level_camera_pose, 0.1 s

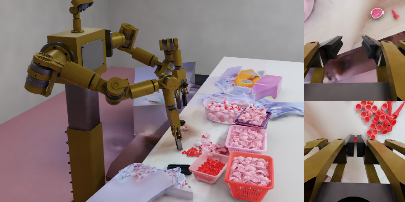R 140 843 1627, 21 98 5, 24 0 -97, 5. L 181 758 1998, 12 99 -9, -64 1 -77, 45. Camera 862, 0 34 94, 100 0 0
R535711657521598505524500403005 L545690750512599491436501423045

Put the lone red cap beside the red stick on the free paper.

R535708657521598505524500403000 L545690750512599491436501423046
